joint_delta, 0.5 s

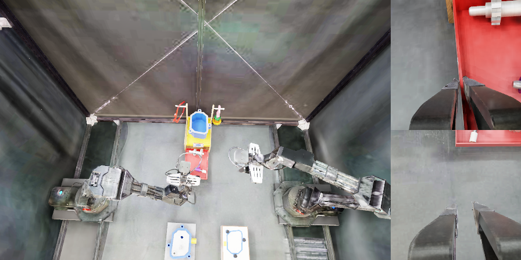R joints -28 -28 33 -164 -55 146, 102 -169 226, 1 52 -85, 100 0 1, 12. L joints -2 29 18 62 66 -127, 154 61 47, 79 -2 -61, -5 -100 -4, 2. Camera -167 16 1135, 44 0 -90, 2 -100 1

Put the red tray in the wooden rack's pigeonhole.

R500500500500500500499 L515501500510491503498
